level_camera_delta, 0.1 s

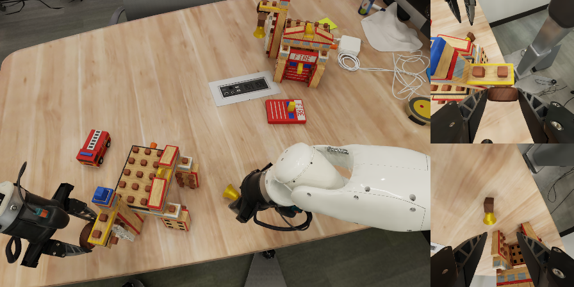R 51 619 227, -39 90 20, -53 -4 -85, 52. L -258 566 120, 50 86 -9, -19 1 -98, 51. Camera 744, 0 86 51, 100 0 0

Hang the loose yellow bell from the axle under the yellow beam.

R518538510493505485501 L500500500500500500459
